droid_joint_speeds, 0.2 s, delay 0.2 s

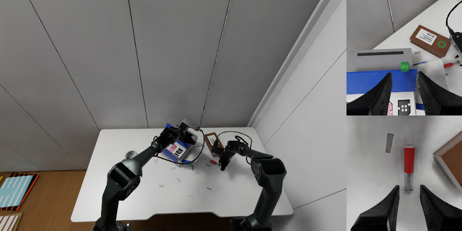R joints 2 115 -64 3 41 -64, 358 -275 43, 5 8 -100, 91 -41 1, 30. L joints -39 116 -99 0 34 2, 437 -49 239, 53 -44 -72, -65 -76 -1, 36. Camera -84 59 985, 67 -3 -74, -3 -100 2

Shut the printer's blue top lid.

[0.01, -0.01, 0.01, 0.00, 0.00, 0.01, 0.70, 0.00, 0.00, 0.02, 0.01, -0.01, -0.01, 0.65]
